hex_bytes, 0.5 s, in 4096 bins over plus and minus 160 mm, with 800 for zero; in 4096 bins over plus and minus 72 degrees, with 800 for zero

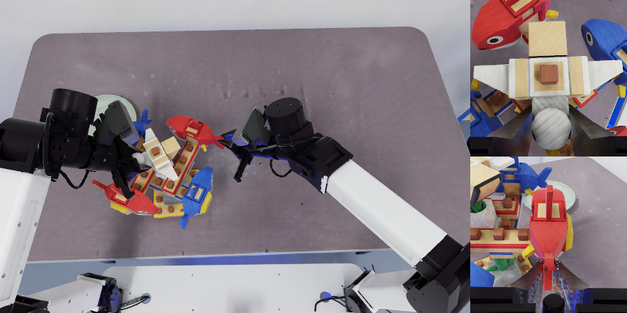R -20 622 316, -79 51 34, 39 -1 92, 8. L -180 596 251, 45 86 24, 48 -1 -88, 28. Camera 866, 1 91 41, 100 -1 0

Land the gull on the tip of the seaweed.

800800800800800800FFF80180280A7FB80E8037F8
